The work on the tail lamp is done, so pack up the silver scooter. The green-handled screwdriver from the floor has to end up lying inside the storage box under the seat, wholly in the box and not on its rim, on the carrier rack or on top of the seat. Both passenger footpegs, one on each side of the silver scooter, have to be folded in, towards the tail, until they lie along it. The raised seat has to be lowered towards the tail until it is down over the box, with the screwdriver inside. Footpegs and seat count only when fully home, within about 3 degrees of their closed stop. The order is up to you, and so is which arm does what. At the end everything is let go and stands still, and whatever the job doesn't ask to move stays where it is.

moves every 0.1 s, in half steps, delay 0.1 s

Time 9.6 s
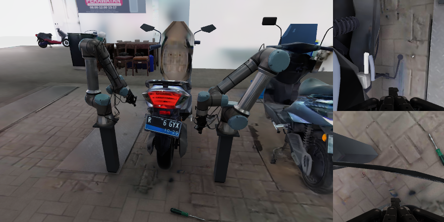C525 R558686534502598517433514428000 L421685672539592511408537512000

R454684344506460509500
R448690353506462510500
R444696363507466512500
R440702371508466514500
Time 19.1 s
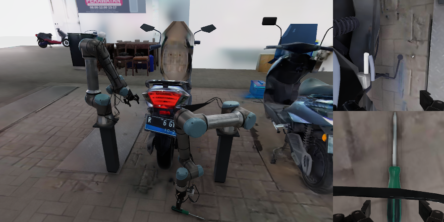C525 R523801481500600501465501406086 L421685672539592511408537512087

R496536500
R498520501
R500510500
R500506500
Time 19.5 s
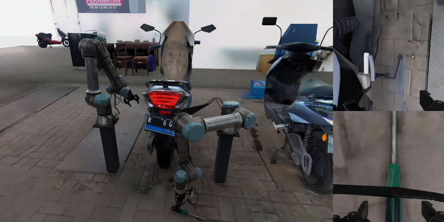C525 R522805481500600500465500406087 L421685672539592511408537512087

hold
hold
hold
hold
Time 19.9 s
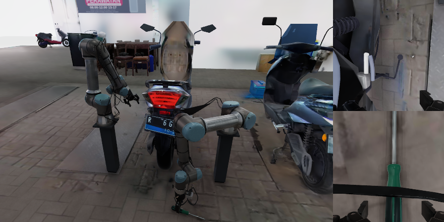C525 R522806481500600500465500406087 L421685672539592511408537512087

hold
R502520499500500500460
R502540499500500500460
R500546500498500501460
R500544500
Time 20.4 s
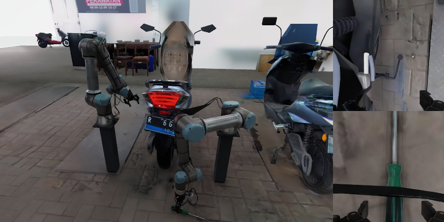C525 R522809481500600501465501406073 L421685672539592511408537512087

R499530498498500501460
R499518498500500500460
R500510500500500500460
R500504500500500500460
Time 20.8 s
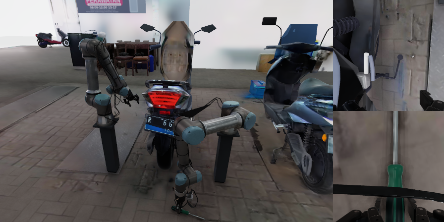C525 R522812481500600500465500406034 L421685672539592511408537512087

R500502500500500500465
R500502500500500500468
R500502500500500500468
R500494500500500500468
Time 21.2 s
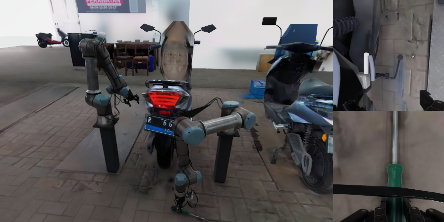C525 R522812481500600500465500406031 L421685672539592511408537512087

R500488500
R505466502503502501490
R509444505
R520408513509506505490
R531380520512508508490
R549348532518514512490
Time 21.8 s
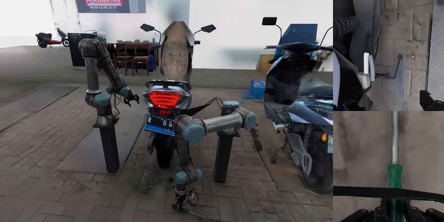C525 R524805482499600502464502407031 L421685672539592511408537512087

R564326542523518515490
R579306553527520513490
R591296561529524512490
R596290570529526508490
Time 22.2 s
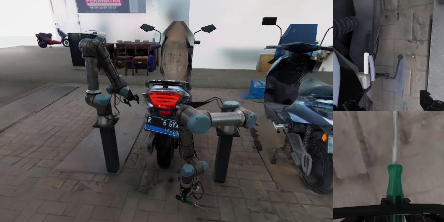C525 R532784488495599513457509410031 L421685672539592511408537512087

R601288576527528504490
R602288584526528501490
R602288591525530499490
R601290598522532496490
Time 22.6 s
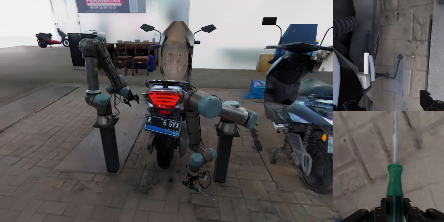C525 R542762496495597523448517416031 L421685672539592511408537512087

R601292602521534494490
R597296610519538493490
R593298616519542493490
R586300625516548496490
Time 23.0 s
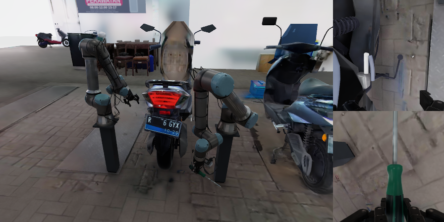C525 R555733509502594533436527428031 L421685672539592511408537512087

R580302632514552499490
R570306640512558504490
R564310645511562506490
R556314652511570513490
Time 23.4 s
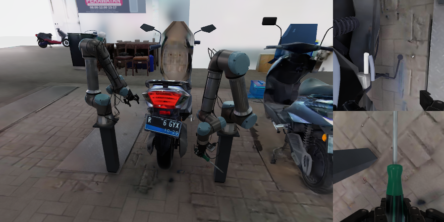C525 R564709525511592537422531445031 L421685672539592511408537512087

R549318657511574517490
R543322664511578522490
R540326667510580526490
R539328670511580528490
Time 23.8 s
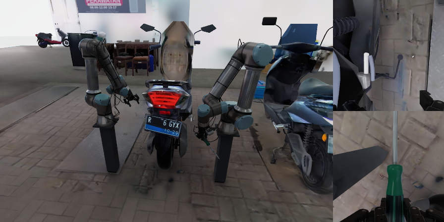C525 R569687544515592537407526473031 L421685672539592511408537512087

R541330671514580529490
R543328670515576526490
R544324667514572525490
R547320662512564519490
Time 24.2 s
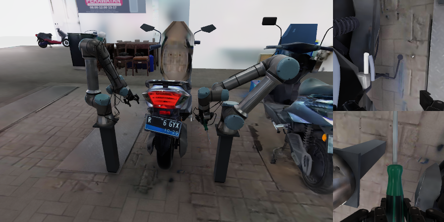C525 R573666565517592536401516506031 L421685672539592511408537512087

R548316660510556513490
R547314658505544507490
R545312657503536501490
R537314660497524499490
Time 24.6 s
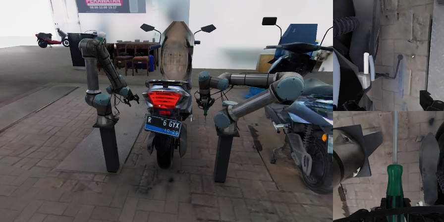C525 R577647582520591535404511526031 L421685672539592511408537512087

R532316664492516497490
R524322671485508495490
R520330677479502495490
R511342687474494499490
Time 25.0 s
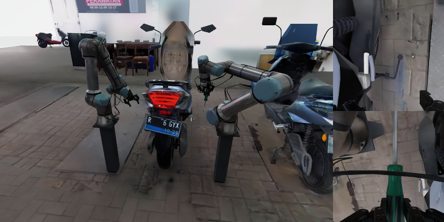C525 R581623604524592530407513534031 L421685672539592511408537512087

R504352696468490502490
R490368704464486508490
R480382710459482512490
R457402713455480518490
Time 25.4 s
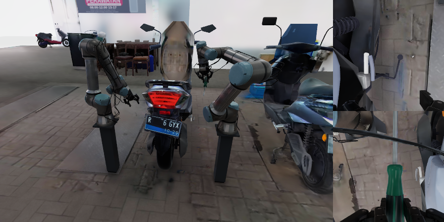C525 R580605627522596518405517527031 L421685672539592511408537512087

R437418712451480524490
R408442702448482527490
R384462692445484530490
R357490672450486531490
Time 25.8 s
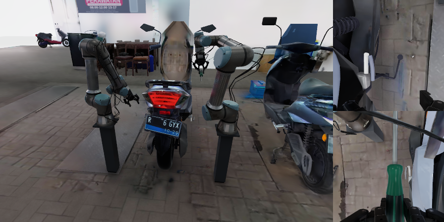C525 R572596652512599499402512516031 L421685672539592511408537512087

R335514655451490528490
R317542630462492524490
R303564612471494518490
R298590593485498512490
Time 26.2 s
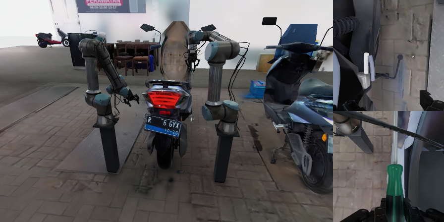C525 R555597668503598482401505511031 L421685672539592511408537512087

R296608578497500508490
R307620566510502503490
R316624556520504501490
R341616543525504499490
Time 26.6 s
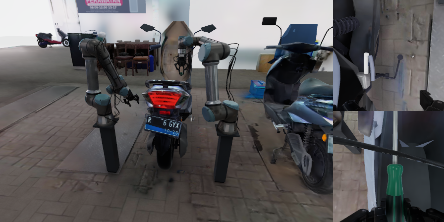C525 R529610680499598480401501510031 L421685672539592511408537512087

R363606535530504499490
R397584523525504499490
R423564517522504500490
R451542511515502500490
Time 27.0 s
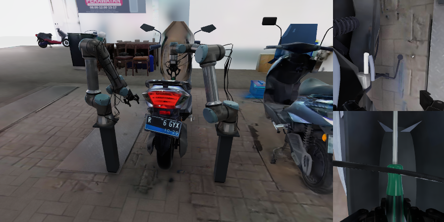C525 R513622684499600491401501512031 L421685672539592511408537512087

R470526505509502501490
R484514504
R492508501
R496504501
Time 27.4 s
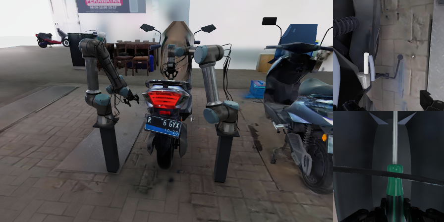C525 R510625684499600495401500512031 L421685672539592511408537512087

hold
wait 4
R502512499
R502526499
R502564499
